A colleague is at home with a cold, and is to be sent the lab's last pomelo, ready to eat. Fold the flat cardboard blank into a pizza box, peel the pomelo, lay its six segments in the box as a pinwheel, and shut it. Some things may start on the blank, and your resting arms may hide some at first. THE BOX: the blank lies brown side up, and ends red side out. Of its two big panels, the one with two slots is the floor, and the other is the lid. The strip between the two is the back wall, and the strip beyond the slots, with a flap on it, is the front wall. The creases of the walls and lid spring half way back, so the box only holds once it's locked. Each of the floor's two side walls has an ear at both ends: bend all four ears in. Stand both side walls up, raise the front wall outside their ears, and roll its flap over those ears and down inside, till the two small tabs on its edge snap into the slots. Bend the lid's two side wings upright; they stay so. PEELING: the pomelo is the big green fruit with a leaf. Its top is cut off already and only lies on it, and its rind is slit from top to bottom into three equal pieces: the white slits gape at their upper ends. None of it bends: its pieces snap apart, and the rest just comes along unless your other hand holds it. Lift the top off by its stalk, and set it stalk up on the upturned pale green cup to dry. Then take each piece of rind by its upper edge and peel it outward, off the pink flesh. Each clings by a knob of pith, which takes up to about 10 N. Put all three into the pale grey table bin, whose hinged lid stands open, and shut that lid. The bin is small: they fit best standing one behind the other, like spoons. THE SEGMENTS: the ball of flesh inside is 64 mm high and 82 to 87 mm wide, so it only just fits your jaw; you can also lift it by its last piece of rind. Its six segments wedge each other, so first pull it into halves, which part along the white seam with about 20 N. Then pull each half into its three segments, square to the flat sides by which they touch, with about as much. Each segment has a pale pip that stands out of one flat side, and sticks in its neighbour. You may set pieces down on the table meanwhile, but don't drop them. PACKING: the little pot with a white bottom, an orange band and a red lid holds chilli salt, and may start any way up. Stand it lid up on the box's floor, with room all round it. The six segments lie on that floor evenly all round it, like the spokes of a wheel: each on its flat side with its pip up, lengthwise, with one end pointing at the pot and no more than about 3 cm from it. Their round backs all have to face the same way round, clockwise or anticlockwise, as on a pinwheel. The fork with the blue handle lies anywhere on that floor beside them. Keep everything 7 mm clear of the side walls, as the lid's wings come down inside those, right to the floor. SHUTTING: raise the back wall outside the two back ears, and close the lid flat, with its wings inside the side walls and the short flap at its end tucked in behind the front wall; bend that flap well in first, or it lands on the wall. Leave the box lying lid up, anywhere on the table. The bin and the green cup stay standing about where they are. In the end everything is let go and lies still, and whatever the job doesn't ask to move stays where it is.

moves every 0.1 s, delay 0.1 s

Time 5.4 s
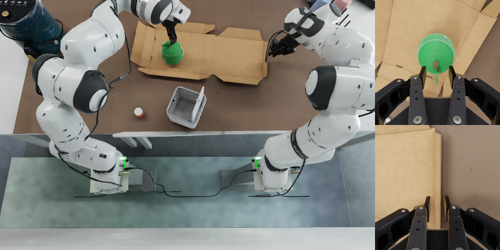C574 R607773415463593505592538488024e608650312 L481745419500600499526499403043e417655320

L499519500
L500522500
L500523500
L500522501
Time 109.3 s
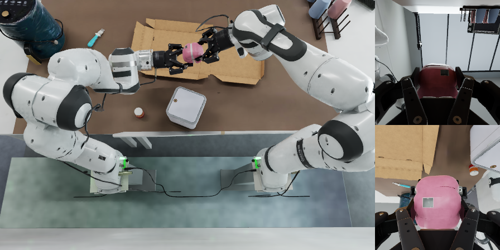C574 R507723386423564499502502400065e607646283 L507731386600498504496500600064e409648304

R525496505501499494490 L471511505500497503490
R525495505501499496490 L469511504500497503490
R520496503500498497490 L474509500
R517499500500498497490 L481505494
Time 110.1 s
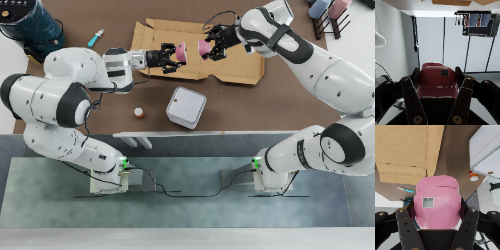C574 R515720388426567501501503400065e609646280 L499734390600500508492501600064e407648304

R512501499500497498490 L486501491
R510502498500497498490 L488501491
R509502498500497497490 L490501491
R508502499501497497490 L491500491
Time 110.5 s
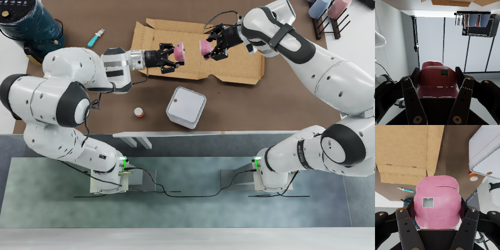C574 R516720387426567501501502400065e609646280 L497734390600500508492501600064e407648304

R507502499501497498490 L492500491
R507502499500497498490 L492500491
R507502499500497498490 L492500491
R507502499500497498490 L492500491
R507502499500497498490 L492500491
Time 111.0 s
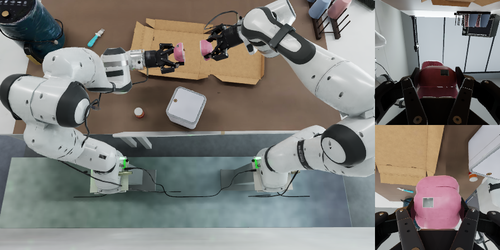C574 R516720387426567501501502400065e609646280 L497734390600500507493501600064e407648304

R507501500500497498490 L492499492
R506501500 L494498493
R503499501 L496497495
R501499501 L499497497
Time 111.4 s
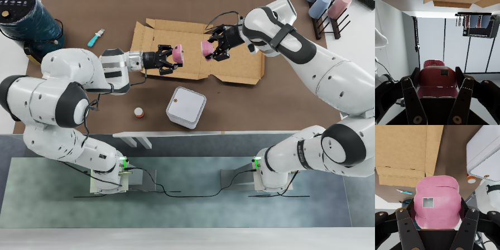C574 R518721387427568500502502400065e609646280 L495735388600500507493502600064e406648303

L500498498
hold
hold
R501499502
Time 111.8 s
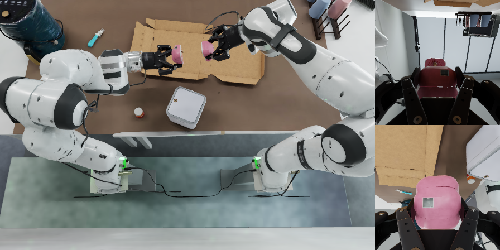C574 R518721387427568499503502400065e609646280 L495734387600500507493501600064e406648302

R500498502
R500498502
R500498502
R500498502
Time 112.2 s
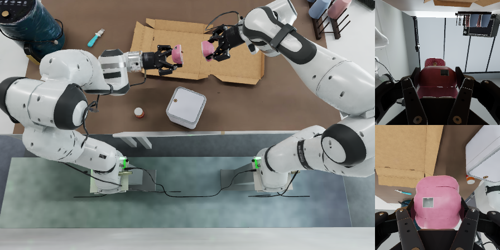C574 R518721387427568499503502400065e609646280 L495734387600500507493501600064e406648302

R500499502
R499499502
hold
hold
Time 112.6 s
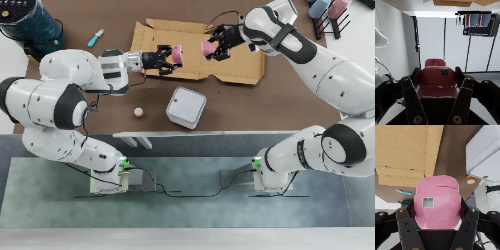C574 R518721387427568499503502400065e609646280 L495734387600500507493500600064e406647302

hold
R511504495499500492490 L487505498502503507490
R522508489496501485490 L473509496505506514490
R531509483494503480490 L461510496507507519490
R533508480493505478490 L454507499507506521490
R533508478493506477490 L454506499506506522490
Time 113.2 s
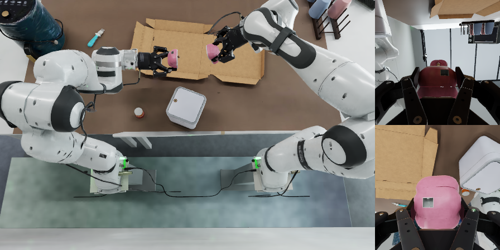C574 R526724384438579496505498400065e610646278 L487738385599514500501493600064e404647299

R532509478494506476490 L456506498506506523490
R530512479495506476490 L457507497506507523490
R528514480495505475490 L457508498505507523490
R526518481496505475490 L457508499505506522490
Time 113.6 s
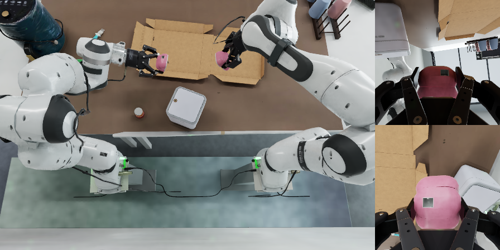C574 R539728376463593492500491400065e609647273 L471742382591541493514485598064e401646289

R524520482497505475490 L457508500506506522490
R521523483499504475490 L457508500506506522490
R519525484500503475490 L457508500506506522490
R516528484502503475490 L458507500506506522490
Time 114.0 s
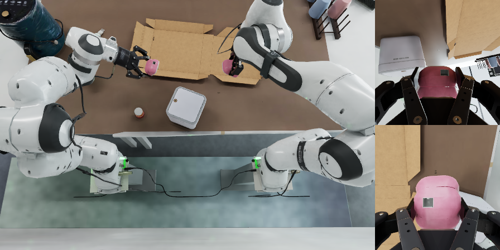C574 R546733372486598490495489401065e607647271 L459746380580560490525482595064e399645283

R515532484502502475490 L458507500506506523490
R514536484502502475490 L459508499507506523490
R513538485502502475490 L459508499507506523490
R512540486502501475490 L459508498507506523490
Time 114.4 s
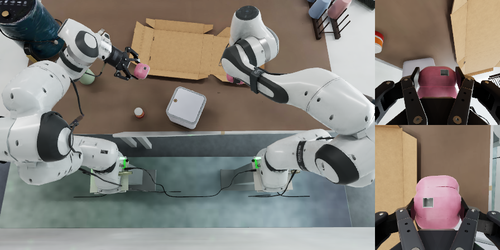C574 R553740366512599492492493401065e604647270 L445749378562578489538483591064e399646278

R511541487501501475490 L458510496507506523490
R510545489501501476490 L459510495507505522490
R508549490501501478490 L460510495508505521490
R504542493500501485490 L470507496506503516490
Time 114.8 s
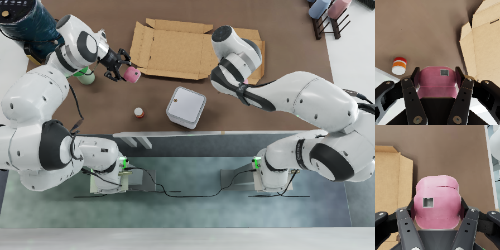C574 R559752361541591495490499401065e599646275 L429753377538592491552487585064e401646272

R500545495500501490490 L469508496506504517490
R498547498500501493490 L465509496507505519490
R496550500501500496490 L462516496508505520490
R494554500 L462522496508505520490
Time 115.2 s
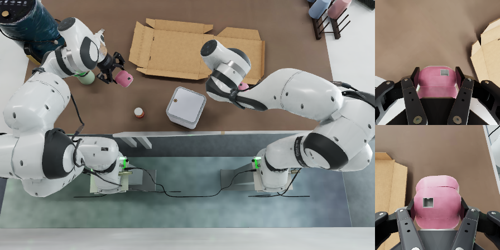C574 R561761360550587494489499401065e596646282 L420756376523597494559491580064e402647268

R492544500 L472519496506503515490
R492531499 L481523497504501510490
R491519499 L489524500503500507490
R491512500 L492525502503500505490
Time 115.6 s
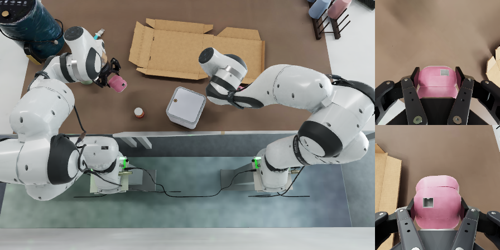C574 R562771360551586493489499401065e594647289 L412762374508600499564496577064e404648265

R491509500 L495520503502499504490
R491509500 L497519504501499503490
R493509499 L498517506
R495508500 L499517507
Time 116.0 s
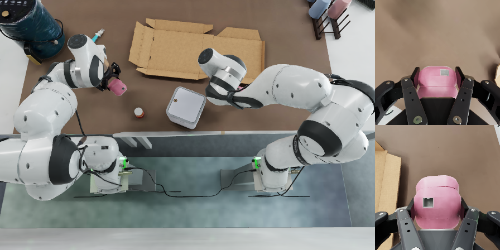C574 R560772360551586494489500401065e593647289 L410768372505600501565495576064e405648265

R496508500 L500517508
R497508499 L500516508
R497507499 L500515508
R497506499 L500515507
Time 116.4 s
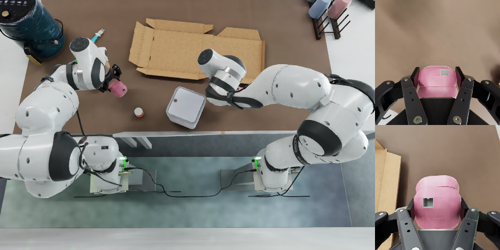C574 R560772360550586495489500401065e593647290 L410771372505600502565496576064e405647267

R497506500 L500514507
R497506500 L501511507
R497506500 L501508507
R497506499 L501506507
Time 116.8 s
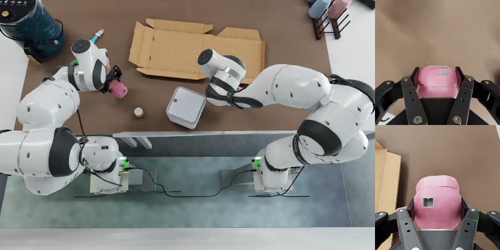C574 R560772360550586495489500401065e593647290 L410774372505600501565496576064e405647270

R497505499 L501505507
R498505499 L501504507
R498504500 L501504507
R498503500 L501504507
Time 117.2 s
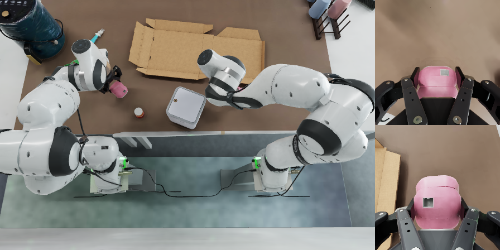C574 R560773360550586495489500401065e593647290 L410774372505600501565496576064e405647270

R498503500 L501504507
R498503499 L501504507
R498503500 L501504507
R498503500 L501503506
R498503500 L500501505
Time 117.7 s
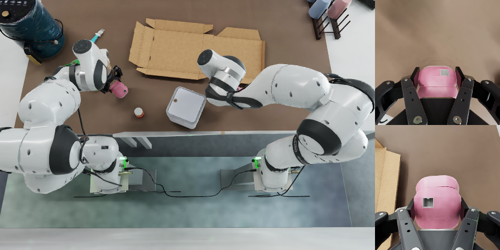C574 R560773360550586495489500401065e593647290 L410776373504600501564496577064e405647271

R498503500 L500499505
R498503500 L500498504
R499503499 L500498504
R499502499 L500498504
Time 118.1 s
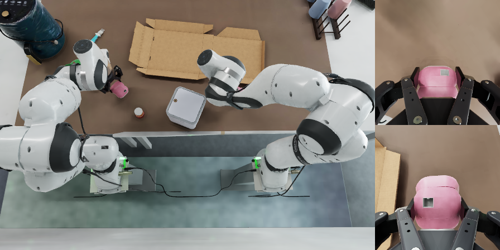C574 R559773360550586495489500401065e593647290 L410776373504600501564496577064e405646272

L500498504
L500498504
L500498504
L500498503
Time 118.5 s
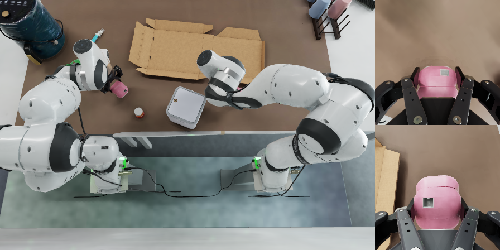C574 R559774360550586495489500401065e593647291 L410776374504600501564496577064e405646272

hold
hold
hold
hold
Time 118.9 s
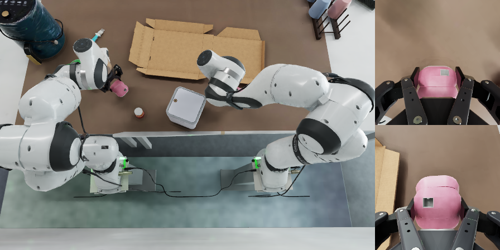C574 R559774360550586495489500401065e593647291 L410775374504600501564496577064e405646273

hold
R501505500 L500505499
R500510500 L500509499
R501514500 L500514499
R500516500 L500517500
R500517500 L500518499
R500517500 L499519499
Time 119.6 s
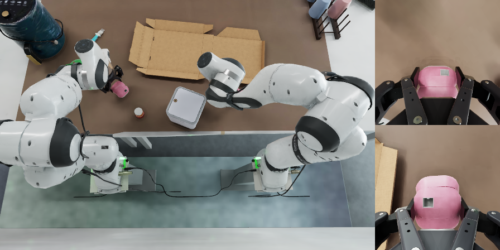C574 R559777360550586495490501401065e592647293 L410778374504600500564497577064e405646276

R499517500 L499519498
R500517500 L499519497
R500512500 L499514497
R500507500 L499509496
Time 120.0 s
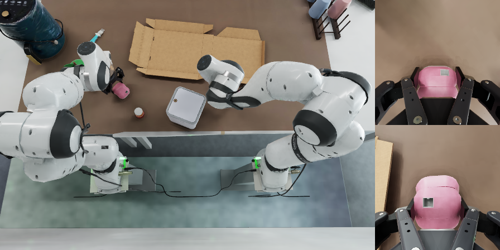C574 R559782360550586495490501401065e591648296 L410783375504600500564498577064e405646281

R500505500 L499504497
R500505500 L500502497
R500505500499501500523 L500501497501501499524
R500505500499501500523 L499501497501501499524
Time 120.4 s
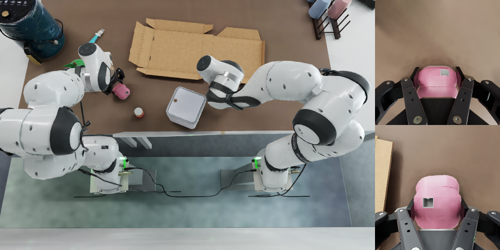C574 R559782360550586495490501401065e591648297 L410785375504600500564498577064e405646283

R500505500499500500523 L500501497501501499524
R500505500499500500518 L500501497501501499516
R500503500 L499501497
L500501497
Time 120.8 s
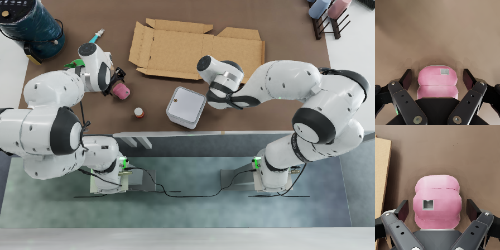C574 R559783360550586495489500401087e591648298 L410785375504600500564498577087e405646283

L500501497
L499501497
L500501497
L500501497
L500501497
L499501497
L499501497
L500501497
R488478502 L499477497
R475457503 L497453497
R468446505498493504494 L501442504503506494492
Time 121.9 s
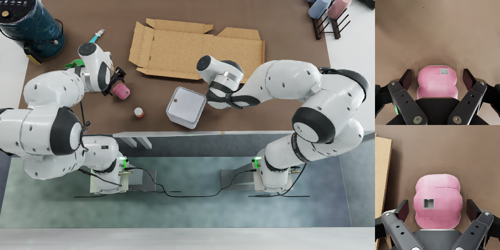C574 R558782361550586495489501401087e591648298 L410783375504600499564498577087e405646281

R465442504496486507494 L504437510506511489492
R471451501494480510487 L509453514507515484484
R480460499493477511492 L516470515507517480492
R485469497492475512486 L521484517506519478484
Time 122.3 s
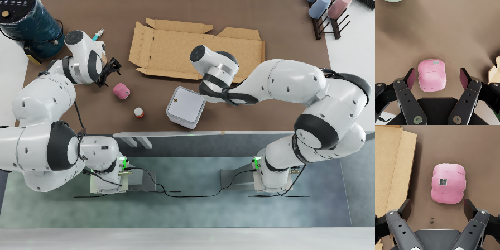C574 R549769366545589500502499400078e592647293 L409768380512599504570489571075e403646273

R486475498492474513492 L524491520506520478491
R487478499492474514486 L524494523506520478483
R488480499492474515492 L524495526505520478491
R488481498493474515486 L524496527505520478483
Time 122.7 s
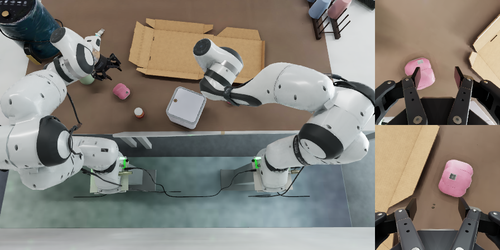C574 R543762369534594504530493405061e594646287 L415764386535594507578467553053e398646277

R488480498493473515492 L524496529505520478492
R487480497494473515486 L527499530506520478483
R486479497494473515493 L530502530506520478491
R490484494495481512493 L524503523505514484492
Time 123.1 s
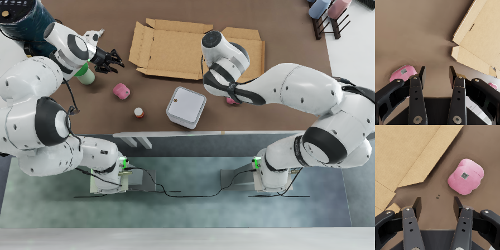C574 R540758372521598505554493416046e596646284 L420763393554584503578449535035e397646288

R492486493496484510492 L523509517504510488500
R492487492496485509493 L523510512503507491500
R491488492496486509493 L524509508503506492500
R491487492497487509500 L522507506502504493500
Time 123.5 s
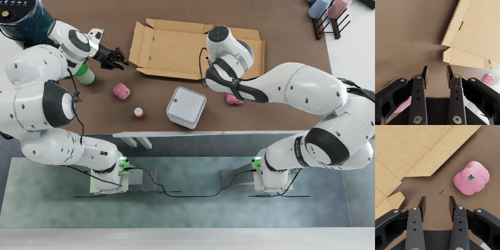C574 R538757373515599504565493424039e598646283 L425767397560580499577443528036e398647298

R491487493497489509500 L520505506502503493500
R492488492498491507500 L516502505502503494500
R492487492497490508493 L512499504502502495500
R490486493497489509493 L510497504502502495500
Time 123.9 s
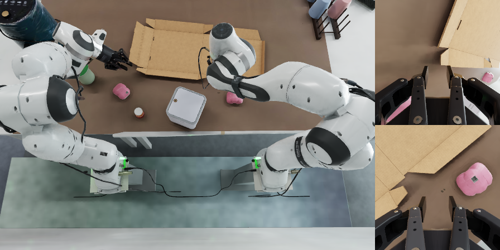C574 R537756374511599503570494429039e598646283 L427769397561579498577441526036e399647302

R489484494496487510494 L510496503502501495500
R488483495496486510500 L510496503502501495500
R489484495497488509500 L509496502502501495500
R490486494498491507500 L509496502502501495500
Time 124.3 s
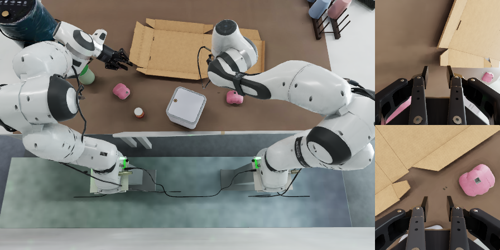C574 R536754375506600501578496437032e599646283 L428769398561579498577441526036e399647302

R491488492498494506500 L509497502502501496500
R491489491498496506500 L508497502502501496500
R492490491498496506500 L508497502502501496500
R493490491498496505500 L508497502502501496500
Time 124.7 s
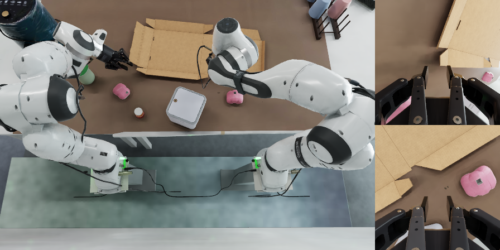C574 R536754375505600501579497439032e599646283 L428769398562579498576441526036e399647302

R493490491499496505500 L508497502502501496500
R493490491499497505500 L508497502502501496500
R493490491499497505500 L507497502502501496500
R493490491499497505500 L505498501
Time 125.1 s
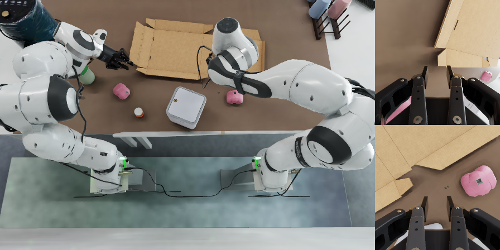C574 R536754375505600501579497439032e599646283 L429769398563578499575439525036e399647302

R493490491499497505500 L502499501
R493490491499497505500
R495491493499497504500
R498493494499498503500
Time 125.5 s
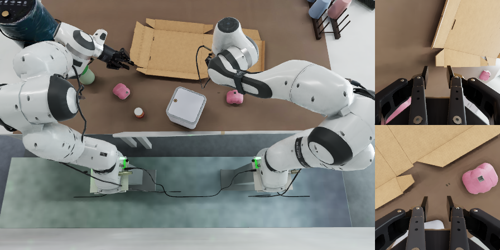C574 R534752374501600501580499440032e600646283 L430769398564577499575438524036e399648303

R501497495
R503500496
R503502496
R503502495
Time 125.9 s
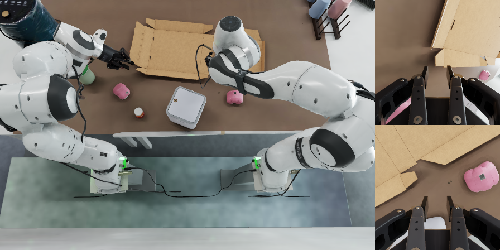C574 R533751374500600501581501441032e601646282 L430768398565576499574437524036e399648303

R503502495
R503502495
R503502495
R503502495
R503502496
R502501496
R502500497
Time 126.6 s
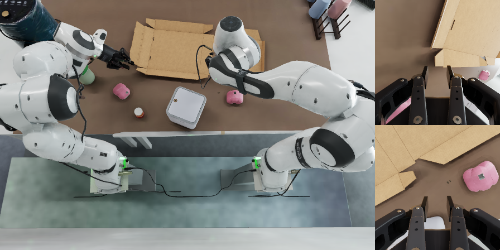C574 R534751373500600500581500441032e601646282 L430768398565576499574437524036e399648303

R501500498
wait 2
R500500498e500500499
R497502497499498502500e501500500
R493504496497496506500e501500501
R488507495496495510500e501500502
R485510497496494514500e501500504
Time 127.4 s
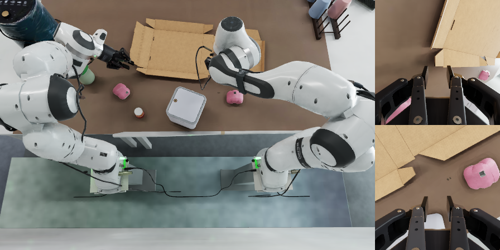C574 R532752371495600496583502444032e601646282 L430768398565576499574437524036e399648303

R482512499497493517500e501500505
R481513502498493519500e501500507
R481514505500493520500e500500509
R482514509501494521500e500500510
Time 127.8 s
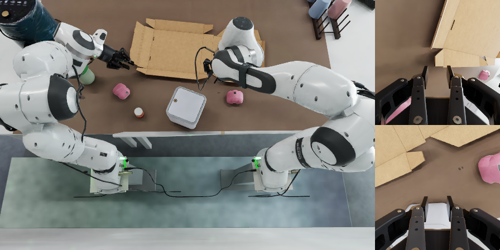C574 R527754370478597491585515449032e602646282 L430768398565576499574437524036e399648303

R485515513503496521500e499500512
R489516517505498520500e498500514
R494518521507499518500e497500516
R499519524508501516500e497500517
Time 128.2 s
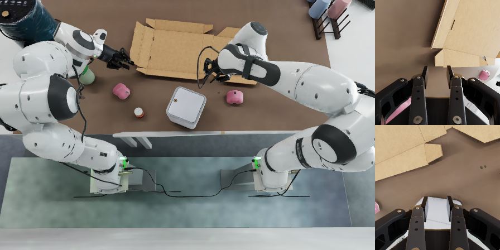C574 R523756372455589492581536454032e603646283 L430768398565576499574437524036e399648303

R504521525509502514500e496500518
R509523526510504511500e495500518
R514524525510505508500e495501518
R516524522509505505500e495501517
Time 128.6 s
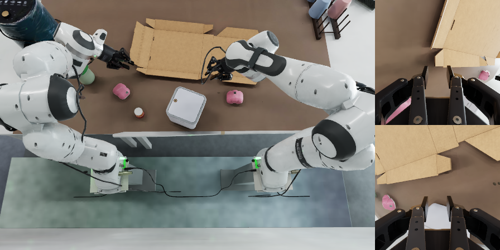C574 R525759378440580502572555456032e603646285 L430768398565576499574437524036e399648303

R516523519508505502500e495501516
R515521517507505501500e495501515
R512519514505504500500e494501514
R508516510503502499500e494501513
